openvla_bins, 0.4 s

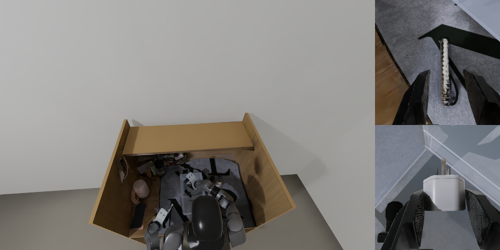R 19 433 1072, -42 25 87, 70 -51 49, 39. L -134 558 912, 32 -2 95, 86 43 -28, 35. Camera 1111, -2 -69 -72

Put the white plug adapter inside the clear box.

128 134 135 125 127 125 0 128 128 128 128 128 128 110
